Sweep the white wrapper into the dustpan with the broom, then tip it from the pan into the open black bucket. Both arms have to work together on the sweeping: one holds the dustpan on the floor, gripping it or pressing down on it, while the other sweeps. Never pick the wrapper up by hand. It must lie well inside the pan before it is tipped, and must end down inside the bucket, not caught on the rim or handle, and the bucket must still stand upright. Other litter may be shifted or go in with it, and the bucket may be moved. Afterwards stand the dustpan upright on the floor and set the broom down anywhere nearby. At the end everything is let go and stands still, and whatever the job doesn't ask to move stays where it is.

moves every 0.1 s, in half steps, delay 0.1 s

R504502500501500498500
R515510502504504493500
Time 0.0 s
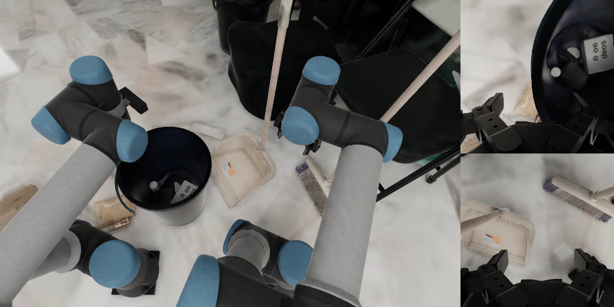C559 R553675361500600500575500434085 L426677361499600498575499434085

R531520502509506485500
R546532501512512477500
R559538498516514470500
R569540494518518466500
R573538490522520462500
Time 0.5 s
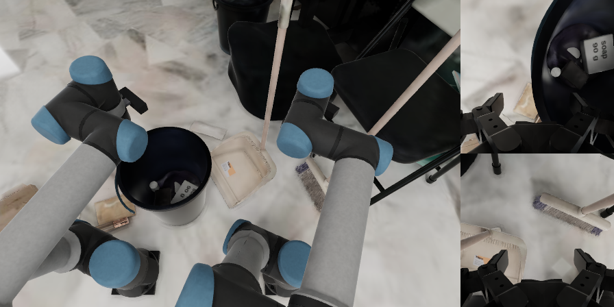C559 R561680362516598508570494429085 L426677361499600498575499434085

R575534484525524461500
R573528476526528460500
R569524466527528462500
R560518461526528464500
R552514456527526467500
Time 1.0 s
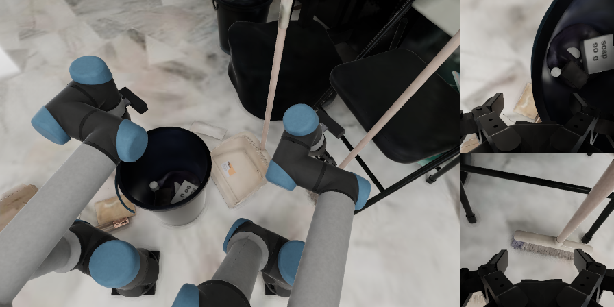C559 R579686357550584521550492414085 L426677361499600498575499434085

R543510455523524469500
R533508457520522474500
R523506465515516483500
R512504477511510490500
R504504489505504496500
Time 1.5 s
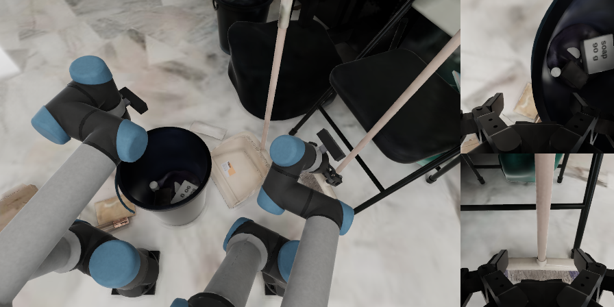C559 R586687349568569524536498407085 L426677361499600498575499434085

R500506496
R499506497
R499506497
R499506497
R498504499
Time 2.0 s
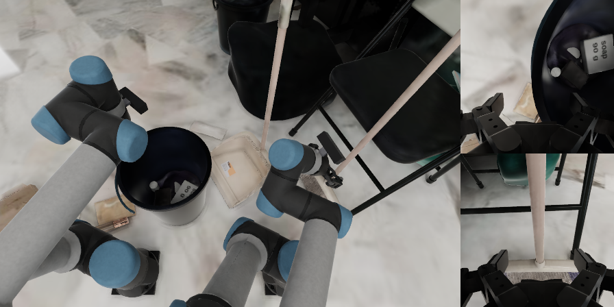C559 R586687348568569524535498406085 L426677361499600498575499434085

hold
hold
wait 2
L502476501
L504452505
L515414523
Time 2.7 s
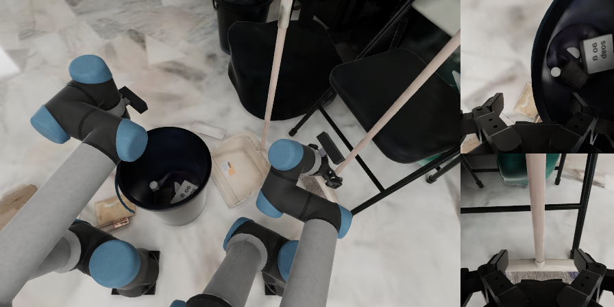C559 R586688348568569524535498406085 L426674361499600498575499434085

L522398538
L518426532
L508470514
hold
hold
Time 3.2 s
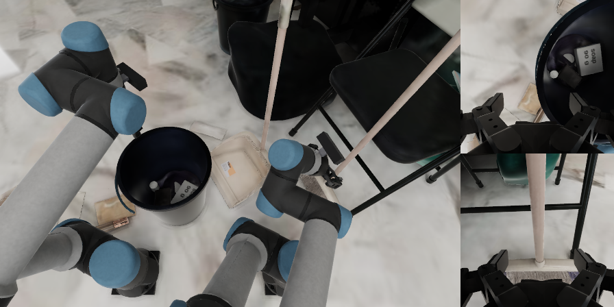C559 R586688348568569524535498406085 L429661366499600498575499434085

L504500500498502499500
L516502505498508496500
L531504511495516492500
L550506518493524489500
L566506525490532485500
L582506530489538479500
L594508534489546475500
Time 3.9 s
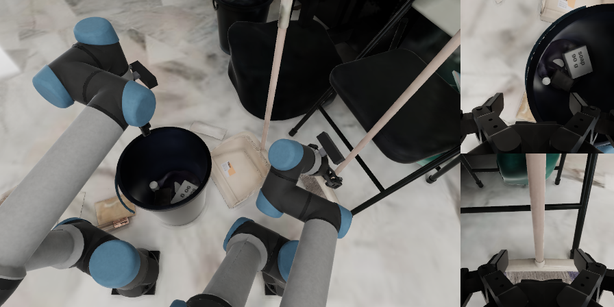C559 R586688348568569524535498406085 L440662370507599491560489421085

L606510537490550471500
L616512540489554468500
L624514541489556463500
L629514541491556460500
L633516542495558458500
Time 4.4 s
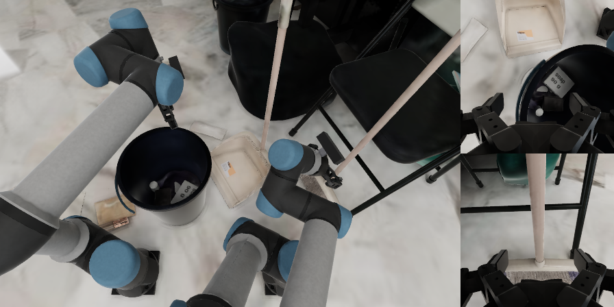C559 R586688348568569524535498406085 L466665379526593476517471406085

L633516542496556456500
L634518540498556452500
L633520539499552451500
L629522537503550451500
L624522534505546452500
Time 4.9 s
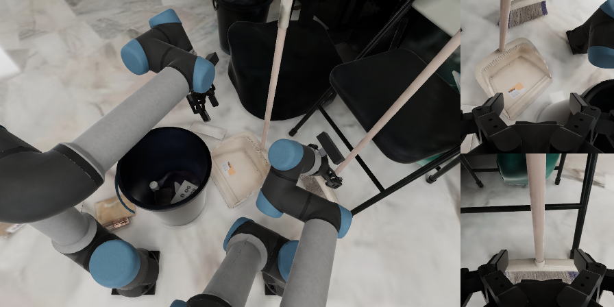C559 R586688348568569524535498406085 L495670387545580459467473410085

L616522531504542454500
L607522528504538454500
L596522526504532458500
L583520521506526462500
L570518518506522466500
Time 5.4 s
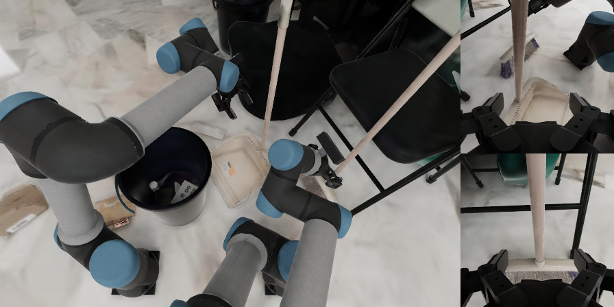C559 R586688348568569524535498406085 L518674394556564448437493423085

L556516515506518474500
L544512512505514480500
L528506507503508488500
L512502503501502494500
L504500500
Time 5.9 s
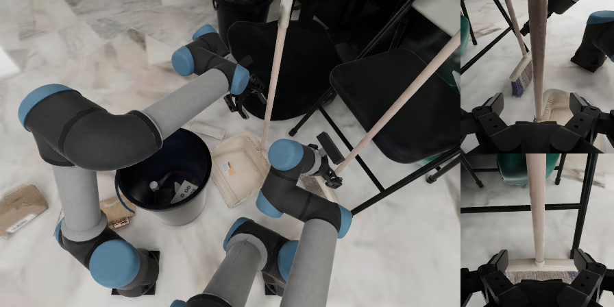C559 R586688348568569524535498406085 L527677396560557444430506429085

hold
hold
hold
hold
R510508503500500500487 L507508492500500500487
R517516507500500500487 L511516486500500500487
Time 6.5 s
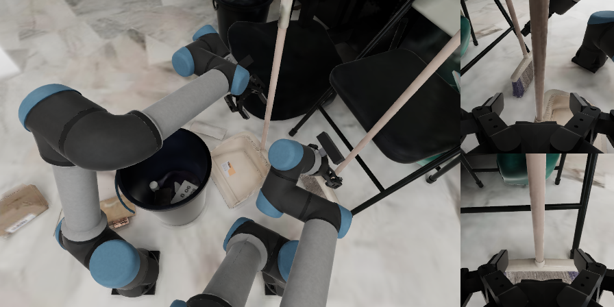C559 R586688348568569524535498406085 L527677396561557445430506429084

R524522510499500502488 L517522480500500500488
R517514507 L511514486
R517514507500500500488 L511514486500500500488
R517516507501500498487 L512514484500500500488
R523522509500500500487 L515520479500500500488
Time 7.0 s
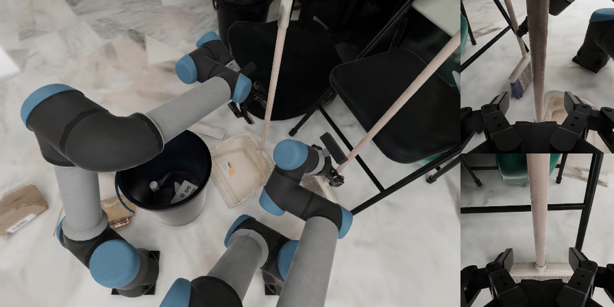C559 R590692350568569524535498406061 L530682392560557445430505429060

R518514506 L509512485
R518514506500500500490 L511512486500500500489
R519516507501500498490 L514514485500500500490
R525522508500500500490 L518520481498500499490
R522518506 L515518483
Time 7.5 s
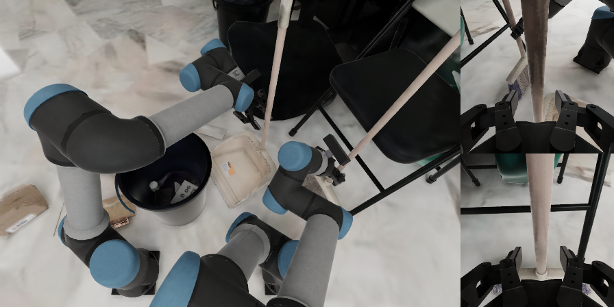C559 R594696352568569524535498406049 L534685389560557445430506429049

R520516505500502500493 L514516485500500500493
R519516504500502500493 L513518487500500500493
R514510504500500500460 L508514491500500500460
R506504501500500500460 L502506497500500500460
R502498501501500498460 L500502500500500500460
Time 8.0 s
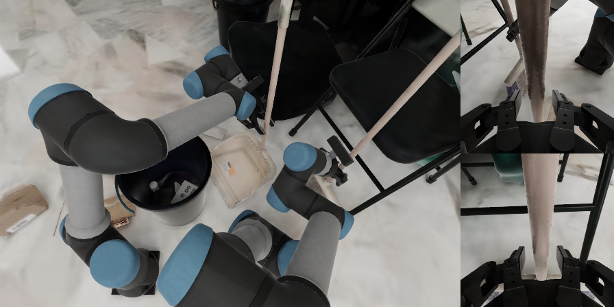C559 R597699353568570524535498406027 L536688387561557444430506429026

R503498499501500498472 L500502500500500500474
R503498499500500500482 L501502498500500500482
R503498499500500500482 L500502500500500500481
R500498500500500500482 L498500499500500500481
L498502499
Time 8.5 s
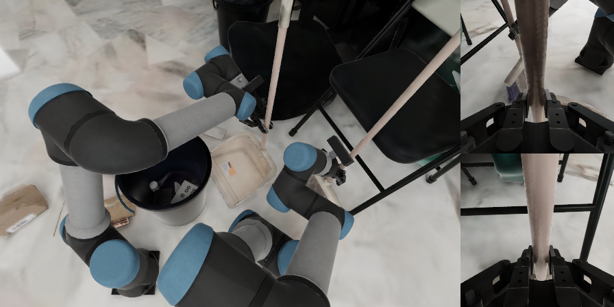C559 R598699353568569524535498406018 L536688387561557444430506429019

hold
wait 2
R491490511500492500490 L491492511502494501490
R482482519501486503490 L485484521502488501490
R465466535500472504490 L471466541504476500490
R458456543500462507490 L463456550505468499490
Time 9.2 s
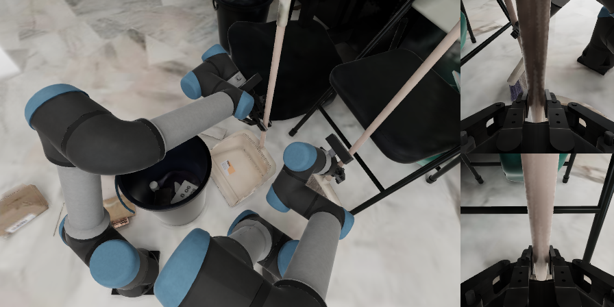C559 R595697356565571529542498409018 L534686390564558449434506425019

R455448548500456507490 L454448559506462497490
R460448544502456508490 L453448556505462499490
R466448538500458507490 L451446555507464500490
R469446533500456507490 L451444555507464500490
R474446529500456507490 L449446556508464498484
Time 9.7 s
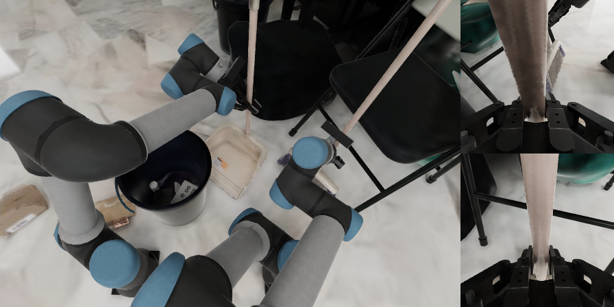C559 R586686365547574548570502429018 L524675402576559472458511410008

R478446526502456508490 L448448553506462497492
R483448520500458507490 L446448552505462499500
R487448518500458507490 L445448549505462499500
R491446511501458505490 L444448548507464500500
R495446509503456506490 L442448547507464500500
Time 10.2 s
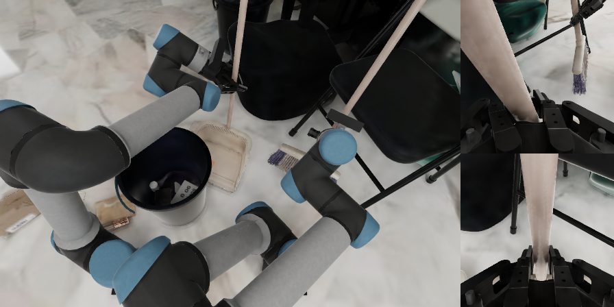C559 R582675370523577560590507457018 L513664414581559498486516402000

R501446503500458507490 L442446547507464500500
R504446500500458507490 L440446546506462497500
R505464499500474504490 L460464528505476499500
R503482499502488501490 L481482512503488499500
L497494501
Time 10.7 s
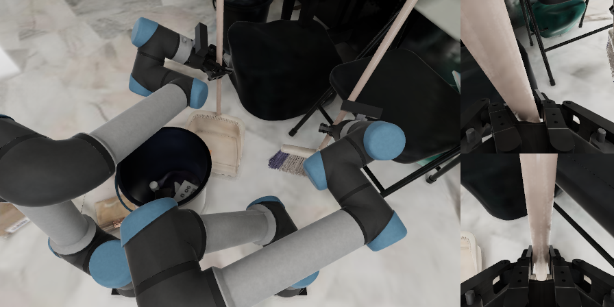C559 R582666370503577564597512481018 L503656421579559518507520402000

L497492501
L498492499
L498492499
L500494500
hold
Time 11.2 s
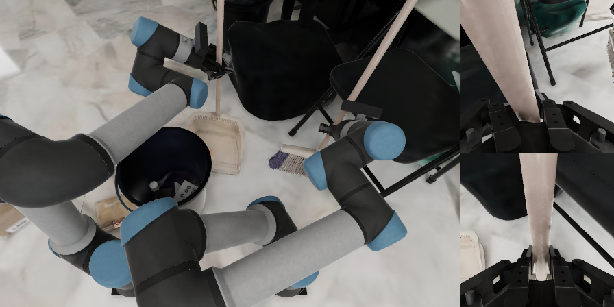C559 R582666370503577564597512481018 L503655421579558518507520402000

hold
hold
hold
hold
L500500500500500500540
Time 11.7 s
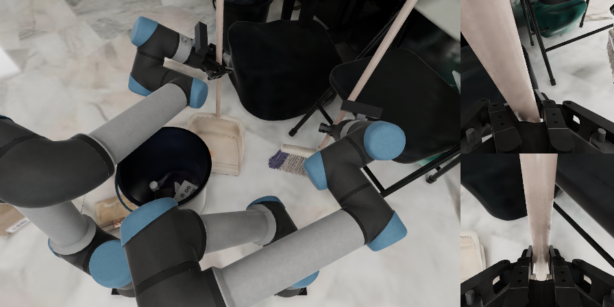C559 R582666370503577564597512481018 L503655421579558518507520402000

L500500500500500500540
L500500500500500500540
L500500500500500500540
L500500500500500500540
L500502500500500500530
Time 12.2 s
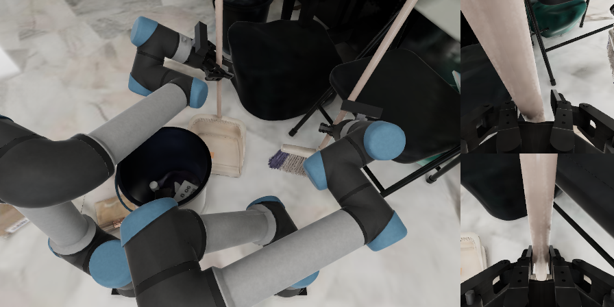C559 R582666370504577564597512481018 L503655421579558518508520402050

L500502500500500500518
L500502500500500500506
hold
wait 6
L495512501498500499500
L489522503497498498500
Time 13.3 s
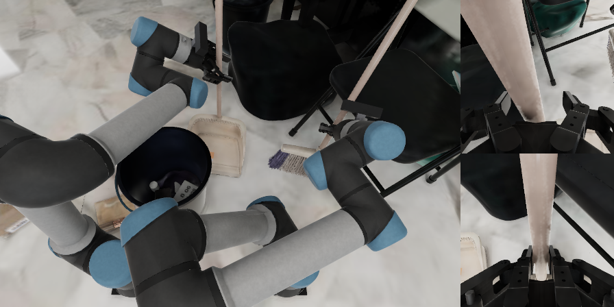C559 R582666370504577564597512481018 L503655421579558518508520402068

L485530505494496499500
L485532505494496499500
L486530504496498500500
L486530504496498500500
L488528505496496500500
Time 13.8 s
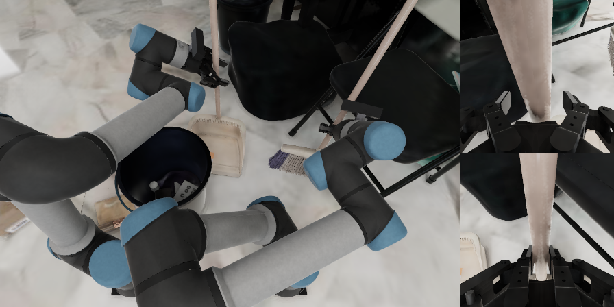C559 R582666370504577564597512481018 L500661422580558518510517402068

L488528505494496499500
L489526503
L489522503497498498500
L491520504
L494518503496498500500
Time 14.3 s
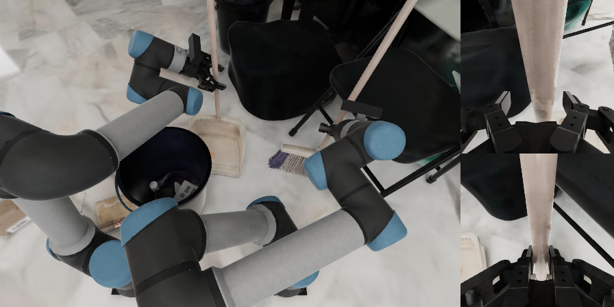C559 R582666370504577564597512481018 L498666423580557518512514402068

L494518503
L494516503
L492514502498498499500
L495514501
L495514501
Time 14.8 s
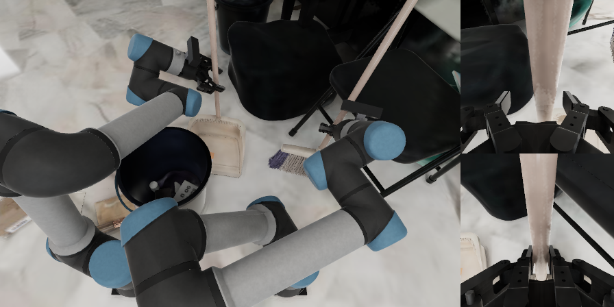C559 R582666370504577564597512481018 L496669423580558518513512402068

L495512504497498501500
L494512503
L495512501
L495510501
L496508502
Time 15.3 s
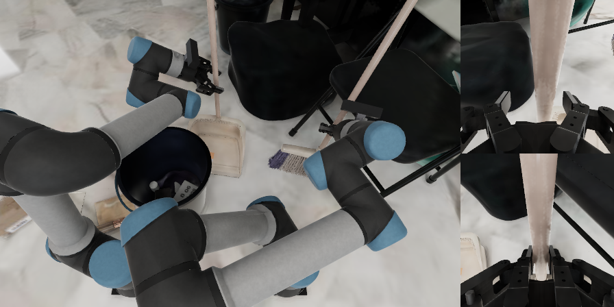C559 R582666370504577564597512481018 L495671423580558518514511402068

L496508502
L497508501498498499500
L497508501
L496508502
L496510502
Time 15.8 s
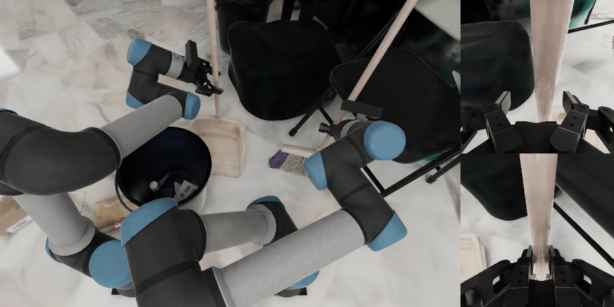C559 R582666370504577564597512481018 L495672423580558518515510402068

L496510502
L497508501
L496508502497500501500
L497508501
L496508502
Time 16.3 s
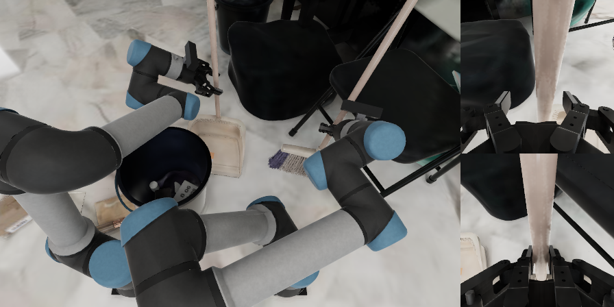C559 R582666370504577564597512481018 L494673424580558518515509402068

L497504501
hold
hold
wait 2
L495500492500500496483
L490500485501500494483
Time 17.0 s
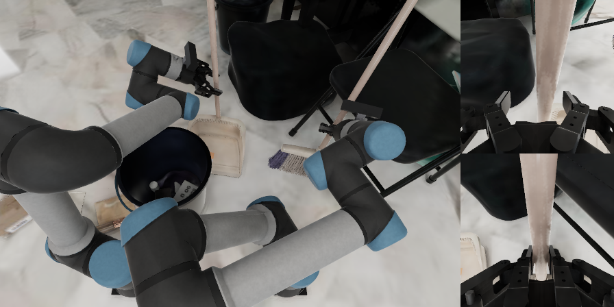C559 R582666370504577564597512481018 L494674423580558518515509402067

L490500482501500494471
L492498486502500497485
L495496492501500498460
L498496496501500498461
L498496499500500500463
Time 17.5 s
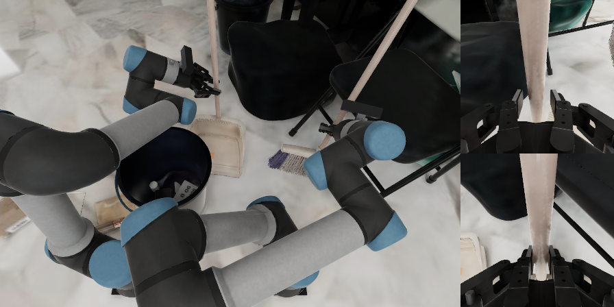C559 R582666370504577564597512481018 L492674421582555518515509402022

L500496500502500501478
L498498499502500501482
L500496500503500499482
L500498500500500500482
hold
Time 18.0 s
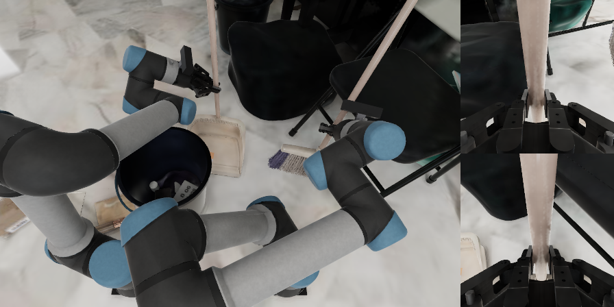C559 R582666370504577564597512481018 L492674421582555518515510402019

hold
hold
hold
L500478500
L500458500
L489442526500486500490
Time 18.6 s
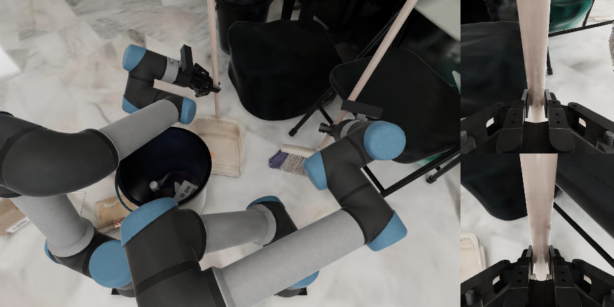C559 R582666370504577564597512481018 L492671421581555518515510402019

L478444552498470499490
L469444572497458498490
L467446571497456498490
L467444571497456501490
L467444571497456501490
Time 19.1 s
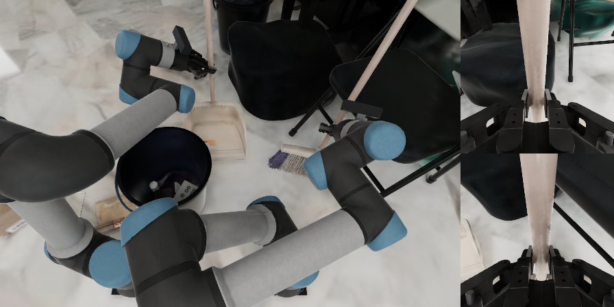C559 R582666370504577564597512481018 L486659434573556539542507410019

L469442572497458501490
L469444572497458498490
L481462547498472499490
L493484519498488499490
hold
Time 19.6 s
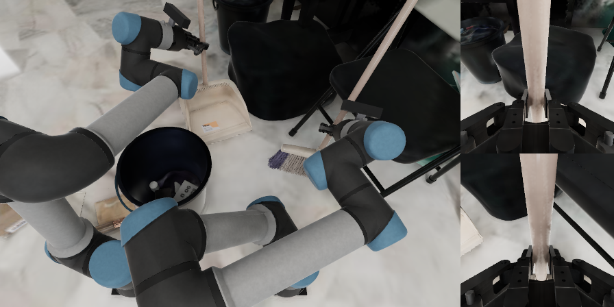C559 R582666370504577564597512481018 L480650447561557555564506423019

hold
hold
hold
L425528544499476502490
L246586619499426502490
L261582610499430502490
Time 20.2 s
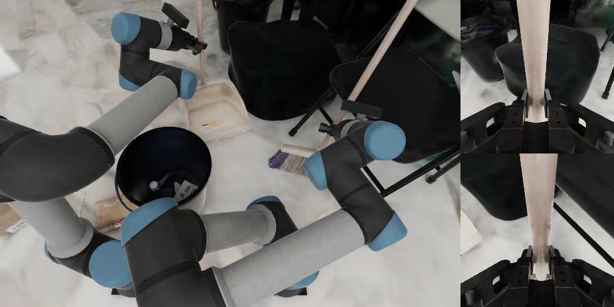C559 R582666370504577564597512481018 L473652451556557560570506429018

L164604601498408499490
L309558545498448499490
L257572542501438498490
L409530509503478499490
L427526506501482498490
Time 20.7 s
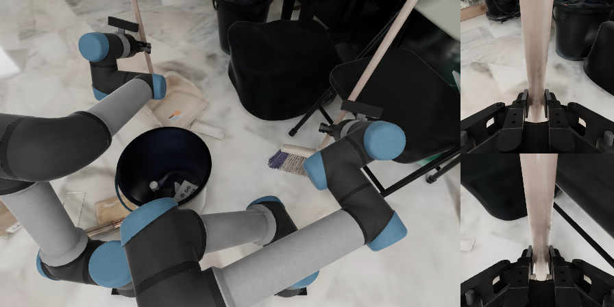C559 R582666370504577564597512481018 L414670468516556581597506477018

L498506499
L500504500
hold
hold
R496502507500494500490
R484502530503480499490
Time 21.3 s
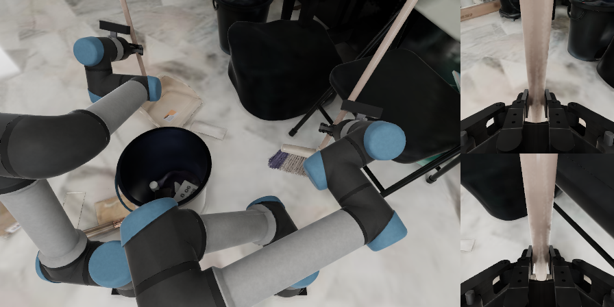C559 R582666370503577564597512481018 L414670468516557581597505477019

R462506564505462496490
R433512598508442495490
R398524621510428494490
R365536634512416495490
R330552634515412495490
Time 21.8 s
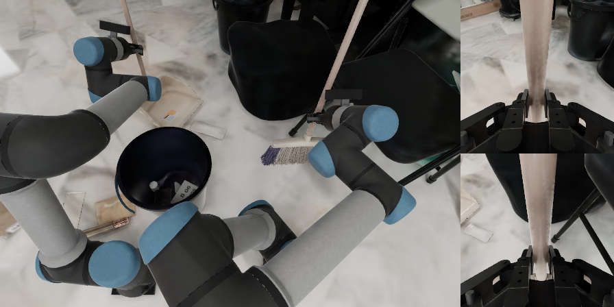C559 R565670391477573564596508525018 L414670468516557581597505477019

R304564623516410496490
R285576601516414496490
R284578574515420497490
R299576546514432499490
R337562524512448503490
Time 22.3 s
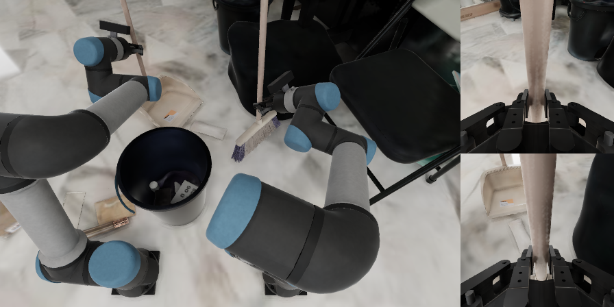C559 R520687413442567545561500579018 L414670468516557581597505477019

R390540509508466502490
R450516503503484502490
R484502500
hold
hold
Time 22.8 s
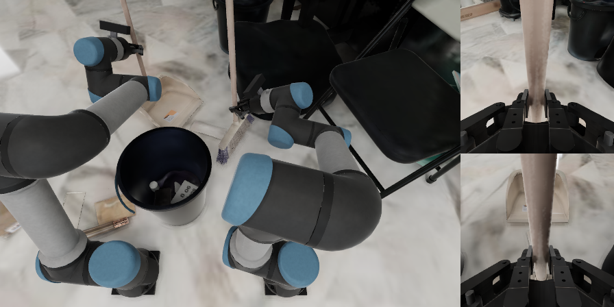C559 R507692414435565539549498587018 L414670468516557581597505477019

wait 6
R494510503 L501508498501500503490
R487518506 L504514498
R482528510 L505520496502500504490
R483526509 L506518497
R482524510 L504516498
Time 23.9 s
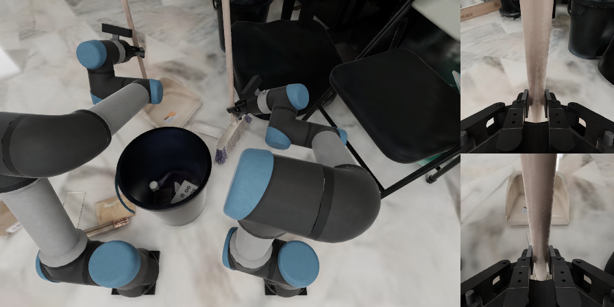C559 R504695416435565539549497587018 L414674467515556581597507477019

R481518509 L502512501
R478514513 L499510502
R477510512 L499510502
R475506515 L498506499
R474504517 L498504499
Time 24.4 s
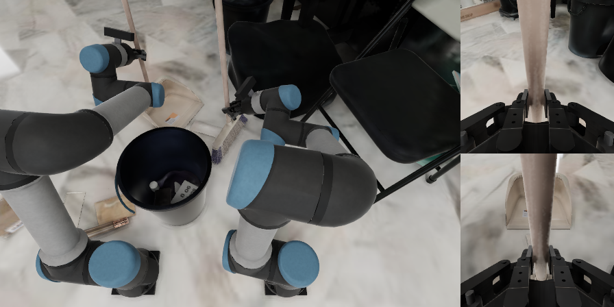C559 R499698418434565539549498587018 L415675468515556582597507477019

R473502519
R473502519
R480500514
R480500514
R477500515
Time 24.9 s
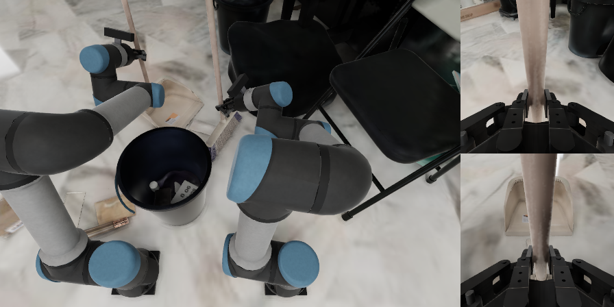C559 R494698421434565539549498587018 L415676468515556582597507477019

R471502518
R473502519
R480502514
R479500516502500501490
R477500515
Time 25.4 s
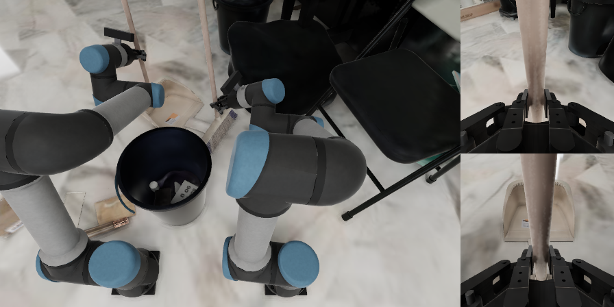C559 R488698424434565539549498587018 L415676467515556582597507477019

R473500519
R473502519
R479502516
R477502515
R477500515
